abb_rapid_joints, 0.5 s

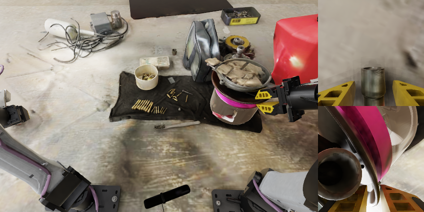R joints -36 72 55 -66 -43 31, 239 -265 155, 48 50 -72, -72 -25 -65, 15. L joints 59 108 61 -19 16 28, 248 554 13, 44 19 -87, 45 -89 3, 43. Camera -82 3 548, 60 4 -80, 4 -100 -2
T_ROB_R: MoveAbsJ [-36.4,71.8,54.8,-65.7,-43.2,30.7], vmax, fine, tool0;
T_ROB_R: g_MoveTo 14.7;
T_ROB_L: MoveAbsJ [59.0,107.5,60.6,-18.8,16.2,28.4], vmax, fine, tool0;
T_ROB_L: g_MoveTo 43.3;

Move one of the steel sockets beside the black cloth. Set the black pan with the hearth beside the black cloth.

T_ROB_R: MoveAbsJ [-35.4,71.0,52.2,-61.8,-42.5,33.4], vmax, fine, tool0;
T_ROB_R: g_MoveTo 7.2;
T_ROB_L: MoveAbsJ [58.3,107.7,60.3,-17.1,14.4,27.3], vmax, fine, tool0;
T_ROB_L: g_MoveTo 0.0;
